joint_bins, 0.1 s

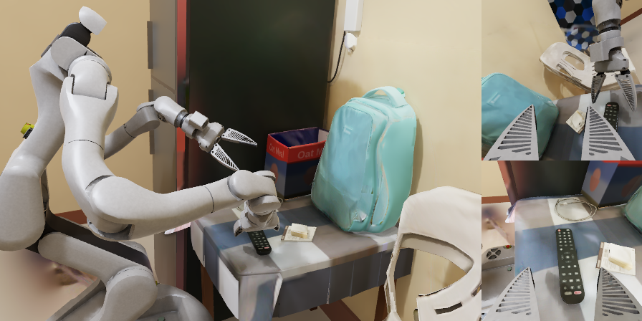R joints -66 -56 3 -112 11 -19 63, 423 -194 73, 25 64 -73, 96 -27 9, 119. L joints 67 19 19 -150 42 27 -57, 439 -62 273, 62 -69 -38, -71 -29 -64, 94. Camera 1 -1122 678, 35 87 -34, 93 -37 0

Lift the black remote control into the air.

142 126 118 138 127 129 138 253 128 128 128 128 128 128 128 201
